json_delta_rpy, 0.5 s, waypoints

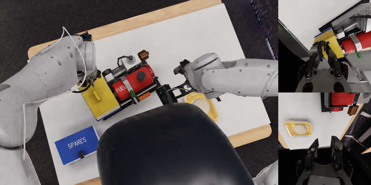R 356 -199 193, 27 7 -96, 93 23 28, 40. L 444 98 167, 0 0 -100, -28 -96 0, 6. Camera 140 21 1270, 19 -6 -98, -29 -96 0

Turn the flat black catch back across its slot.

{"right": {"position": {"x": -0.1, "y": 0.1, "z": -0.3}}, "left": {"position": {"x": -0.3, "y": -0.3, "z": 0.0}, "rotation": {"roll": -0.3, "pitch": 0.6, "yaw": 30.1}, "grip": 0.33}}
